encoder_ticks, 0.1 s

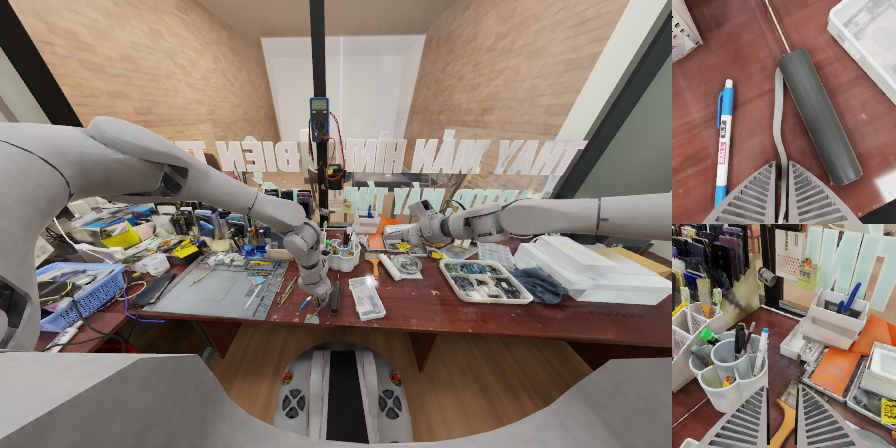R joints 21 -79 -128 -119 87 -14 -9, 381 -183 208, 69 42 -58, 52 -85 0, 26. L joints -16 31 131 -102 -138 31 36, 218 81 16, 16 -8 -98, -48 -88 0, 8. Base. Camera -235 25 618, 86 0 -50, 0 -100 0
2287,1152,597,699,3036,1886,1948,26,1867,2401,3534,888,480,2401,2458,8,0,0,2048

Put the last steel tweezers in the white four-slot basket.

2287,1152,597,699,3036,1886,1948,26,1865,2407,3535,881,483,2400,2455,3,0,0,2048
